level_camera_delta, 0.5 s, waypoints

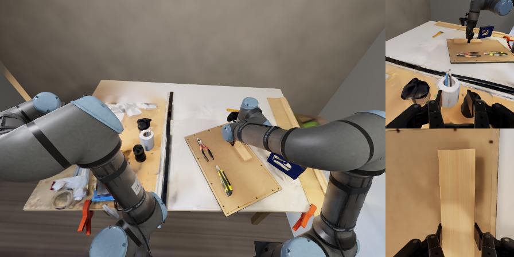R 283 861 653, 0 100 0, 91 0 40, 53. L -360 670 619, 81 54 21, 30 -8 -95, 46. Camera 899, 2 75 66, 100 -3 0

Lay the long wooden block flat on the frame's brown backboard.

R500502500500500500517 L500500500500500500499
